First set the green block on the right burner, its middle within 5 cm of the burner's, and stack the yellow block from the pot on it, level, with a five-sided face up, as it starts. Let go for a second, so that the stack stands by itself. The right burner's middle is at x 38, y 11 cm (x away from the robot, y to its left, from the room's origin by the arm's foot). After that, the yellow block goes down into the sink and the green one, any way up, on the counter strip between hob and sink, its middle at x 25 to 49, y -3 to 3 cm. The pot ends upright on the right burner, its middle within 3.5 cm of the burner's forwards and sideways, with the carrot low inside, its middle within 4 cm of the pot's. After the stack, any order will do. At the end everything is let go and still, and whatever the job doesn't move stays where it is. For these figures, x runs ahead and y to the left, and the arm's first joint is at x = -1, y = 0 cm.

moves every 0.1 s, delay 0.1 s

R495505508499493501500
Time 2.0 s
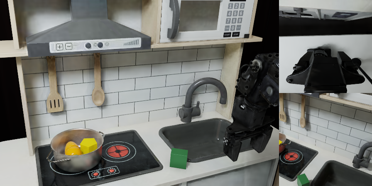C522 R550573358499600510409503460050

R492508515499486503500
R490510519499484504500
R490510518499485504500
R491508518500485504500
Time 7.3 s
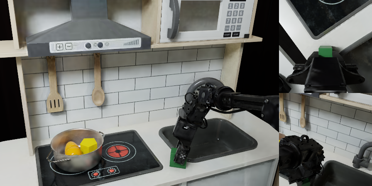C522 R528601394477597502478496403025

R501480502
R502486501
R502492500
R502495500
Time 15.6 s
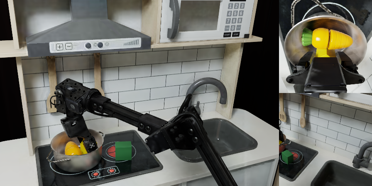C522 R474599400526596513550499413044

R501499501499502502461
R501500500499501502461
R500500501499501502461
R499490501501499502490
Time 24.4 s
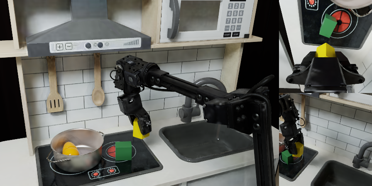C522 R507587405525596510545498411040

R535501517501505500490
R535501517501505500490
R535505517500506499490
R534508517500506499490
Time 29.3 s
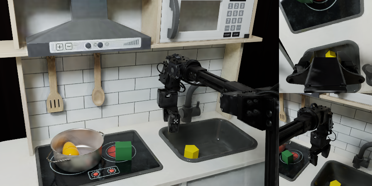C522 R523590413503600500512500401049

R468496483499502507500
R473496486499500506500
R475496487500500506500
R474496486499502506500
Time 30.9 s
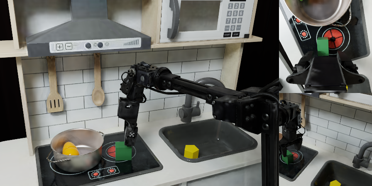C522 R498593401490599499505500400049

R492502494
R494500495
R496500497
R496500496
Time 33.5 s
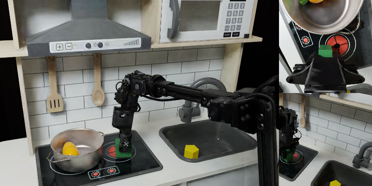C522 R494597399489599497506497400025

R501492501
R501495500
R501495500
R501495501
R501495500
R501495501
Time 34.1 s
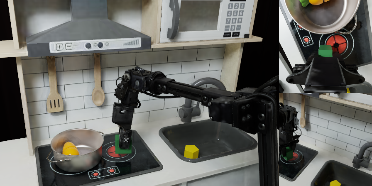C522 R494595399489599497506498400025

R501497500
hold
hold
hold
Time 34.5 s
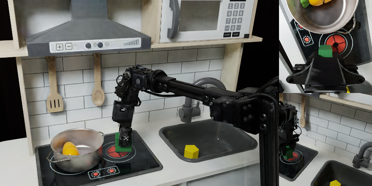C522 R494594399488599498506498400025

hold
R512502508500506499490
R525504516500512498490
R521503513500510499490
R526502516501512499490
R530501518501514500490
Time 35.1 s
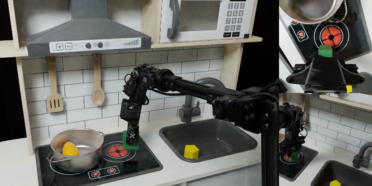C522 R500594402489599498495497400025

R530501519501514500490
R529502518501514499490
R523502514501511499490
R520503512500509500490
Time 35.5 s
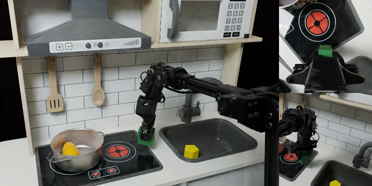C522 R509595408489599500477498403025

R518505511500508500490
R516507510500508499490
R511511507500507499490
R507514505500506499490
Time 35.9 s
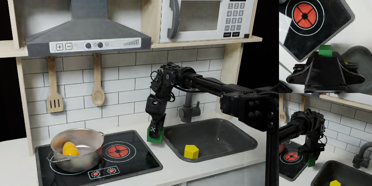C522 R515595411489599502467498406026

R506513503500505499490
R506511503500504499490
R506511503500503499490
R505510503500503499490
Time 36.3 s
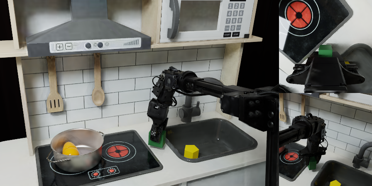C522 R516598411489599503462498407026

R506510503500503499490
R506510504500503499490
R505508503500502499525
R504506502499501499525
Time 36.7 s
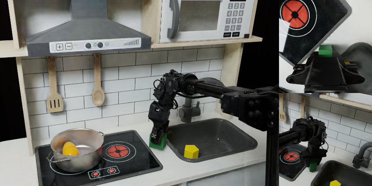C522 R517600412488599504459499409027

R503504502499501499521
R503504502
R504505502
R503505502
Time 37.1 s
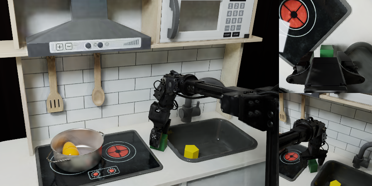C522 R517601412488599504459499409049

R503503501
R501501501
R501501500
hold
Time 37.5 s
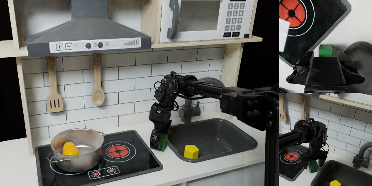C522 R517602412489599503458498409049

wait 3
R500484500501501500500
R499468500502502501500
R490468498502507502500
R481474495502512502500
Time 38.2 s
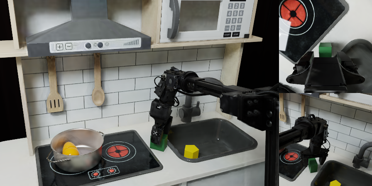C522 R518597412490599502454497411049

R477484494501514501493
R474491492499514501493
R475492492499514502492
R477491492500514502495
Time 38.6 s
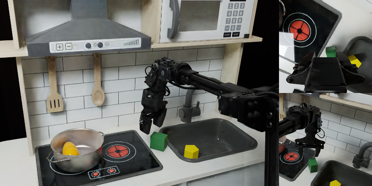C522 R511591411489599506433497426043

R477492491500514501488
R477494490500514501490
R477495490500514502495
R477495490500514503500
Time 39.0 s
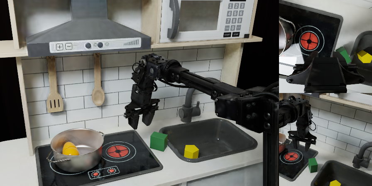C522 R503588408489599509416495446031

R477498489500514503500
R478498489501514503500
R478501486500514502500
R479504484500514502500
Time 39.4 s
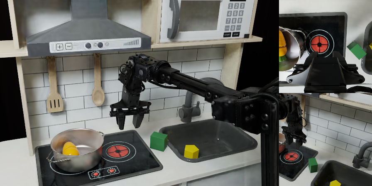C522 R497587405488599511406493466031

R480504484500512502500
R481502485500511502500
R485502487500509502500
R487502488500507502500
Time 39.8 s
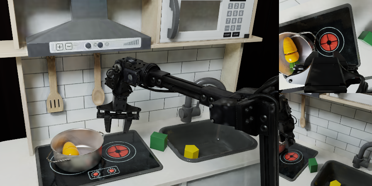C522 R489587400488598515401489490031

R490503490500505502500
R491501491501504502500
R491501491500504501500
R491501492500504501500
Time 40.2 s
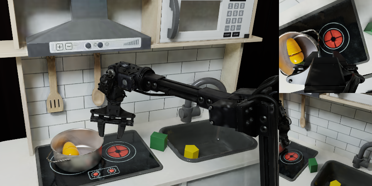C522 R486589398488598516401488500031

R492501493500503501500
R493501493500503501500
R493502494501503501500
R492502493500503501500
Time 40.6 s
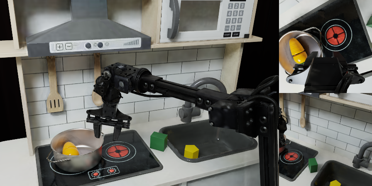C522 R484589396488598517401486508031

R494501494
R496501496
R497501497
R498501498
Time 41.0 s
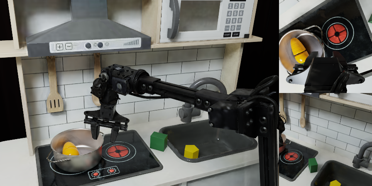C522 R483589395487598518402485510031

R498501497
R497501497
R498500498
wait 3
R498508501
R498517502
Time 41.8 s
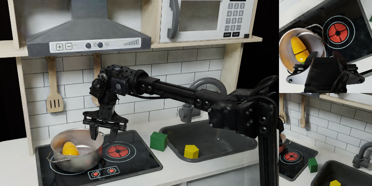C522 R483590395487598518402485509031

R499518501
R499515501
R499511501
R501508501
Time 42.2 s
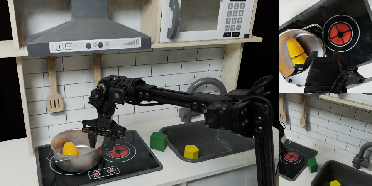C522 R482596395487598518402485509031

R501504501500500500469
R501502501500500500469
R501500501500501500483
R501500501500501500495
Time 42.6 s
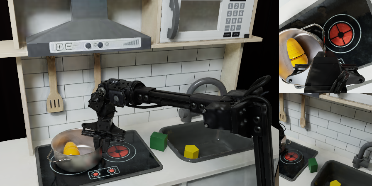C522 R482597395487598518402485509006

R501501501500500500495
R501500501500500499495
R501488500501500500495
R501477500501499501495
R501475500
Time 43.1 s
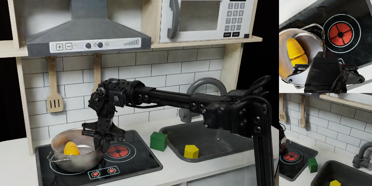C522 R482597395488598517401486510006

R499477500
R499485501
R499491500
R500493500
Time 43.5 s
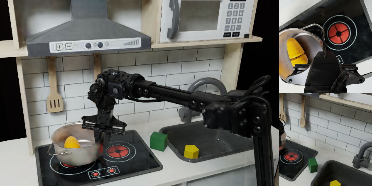C522 R482593395489598516401487510006

R499493500
R499492500
R500493500
R500495499
R500496500
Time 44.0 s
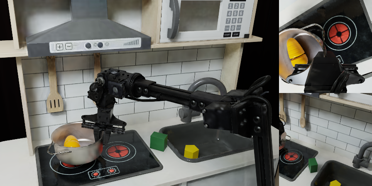C522 R482592395489598517401487510006

R500497500
R500498500
hold
hold
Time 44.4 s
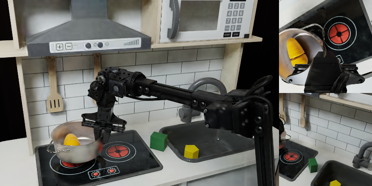C522 R482591395488598517401486509006

hold
R513500506
R527502512
R535501515499502501495
R528501514499504502495
R523500511500503502495
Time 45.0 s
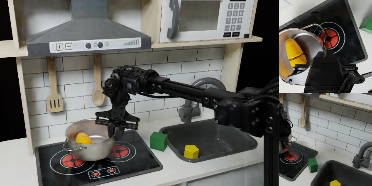C522 R490591398489598517401488506006

R523501510
R522500509
R520500509
R516503508
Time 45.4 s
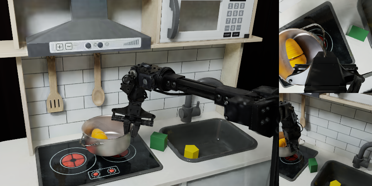C522 R498590402488598517401487507006

R514505506
R509510504
R505513503499502500495
R502513501
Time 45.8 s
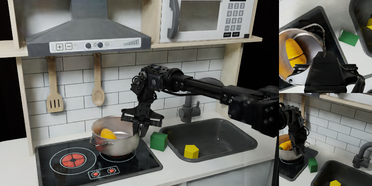C522 R504592404488598517401486508006

R501512501
R502513501
R502513501
R502512501498501500495
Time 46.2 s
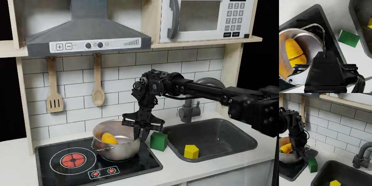C522 R504595404488598518401486508006

R502512502
R502510501
R502508500498501500523
R500506500498501500523
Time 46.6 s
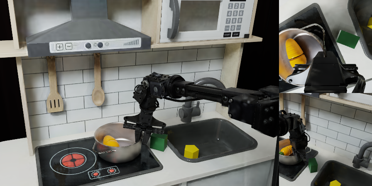C522 R505597404488598518401486508008

R500505501498501500516
R501506500
R501505500
R501505500
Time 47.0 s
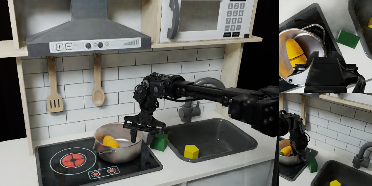C522 R505597404487598517401486508027

R500504500
R500503500
hold
hold
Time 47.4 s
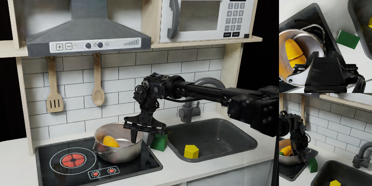C522 R505597404487598517401486509027

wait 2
R501484498
R503469497501500500500
R508457492502500501516
R512452485502500501516
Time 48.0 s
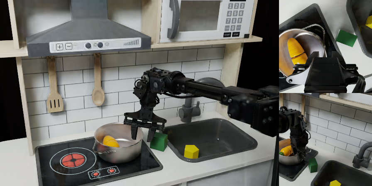C522 R506593403489598515401487509030

R513458486503500501516
R512468488502499501509
R507482493501500501505
R503492497
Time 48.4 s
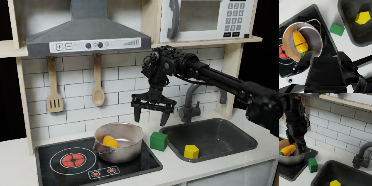C522 R510579399488598516401486509049

R501496498
R501496499
R501496499
R501497498
R501497499
R501498499
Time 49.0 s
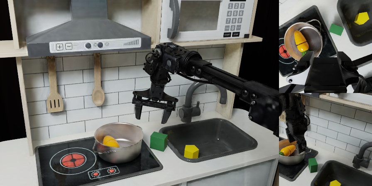C522 R510578399487598517401486509049

hold
hold
hold
hold
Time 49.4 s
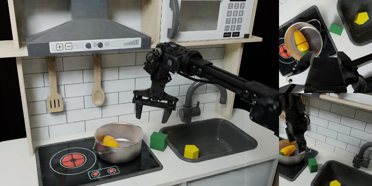C522 R510578399487598517401486509049

hold
hold
hold
hold
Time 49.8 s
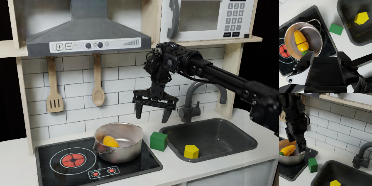C522 R510578399487598517401486509049

hold
hold
hold
hold
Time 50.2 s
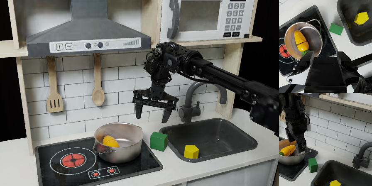C522 R510578399487598517401486509049

done
